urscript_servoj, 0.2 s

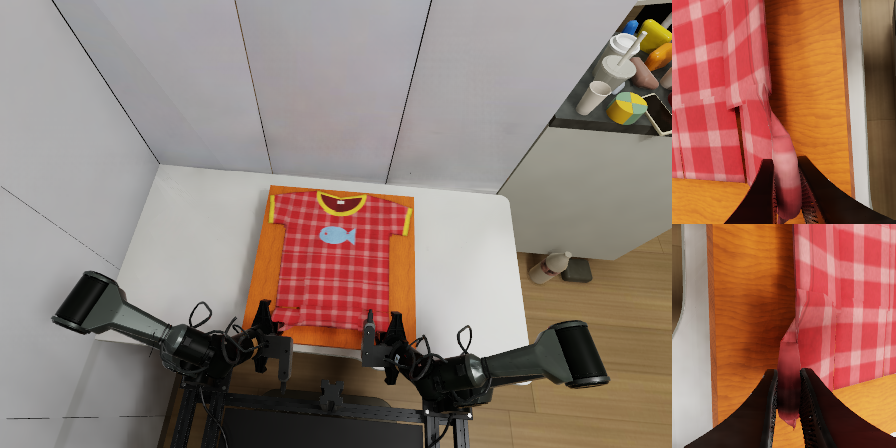R joints 99 61 -19 -48 49 37, 89 -125 149, 47 32 -83, 87 1 49, 11. L joints -104 60 -22 43 53 -35, 85 126 154, 47 -32 -83, -87 -2 -49, 12. Camera -104 -17 1090, 47 3 -88, 10 -99 2
servoj([1.7267, 1.0727, -0.3369, -0.8397, 0.8473, 0.6423]) # right
rq_move(226) # right
servoj([-1.8081, 1.0550, -0.3904, 0.7526, 0.9200, -0.6040]) # left
rq_move(226) # left

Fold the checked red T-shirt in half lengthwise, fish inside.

servoj([1.7774, 1.1100, -0.3246, -0.8669, 0.8813, 0.7166]) # right
rq_move(255) # right
servoj([-1.8514, 1.0943, -0.3649, 0.7889, 0.9434, -0.6768]) # left
rq_move(255) # left
